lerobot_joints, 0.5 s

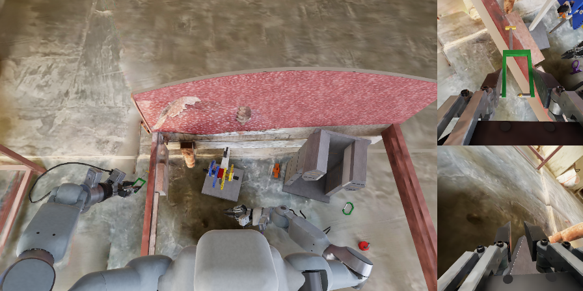R joints -60 41 -21 94 -25 32 -16, 276 -9 180, 16 90 -42, 75 17 64, 19. L joints 56 58 14 -119 -107 8 43, 332 363 525, 36 -41 -84, -48 -85 21, 39. Camera 53 30 1549, 40 -1 -91, -1 -100 0
{"right_j1.pos": -60.5, "right_j2.pos": 40.9, "right_j3.pos": -21.0, "right_j4.pos": 94.4, "right_j5.pos": -24.7, "right_j6.pos": 31.6, "right_j7.pos": -16.1, "right_grip.pos": 19, "left_j1.pos": 56.1, "left_j2.pos": 57.6, "left_j3.pos": 14.0, "left_j4.pos": -119.4, "left_j5.pos": -106.9, "left_j6.pos": 8.1, "left_j7.pos": 43.3, "left_grip.pos": 39}

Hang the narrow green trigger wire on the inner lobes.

{"right_j1.pos": -58.8, "right_j2.pos": 40.1, "right_j3.pos": -23.4, "right_j4.pos": 94.5, "right_j5.pos": -24.2, "right_j6.pos": 30.9, "right_j7.pos": -14.8, "right_grip.pos": 19, "left_j1.pos": 58.6, "left_j2.pos": 59.8, "left_j3.pos": 4.8, "left_j4.pos": -121.1, "left_j5.pos": -115.3, "left_j6.pos": 15.6, "left_j7.pos": 43.8, "left_grip.pos": 0}
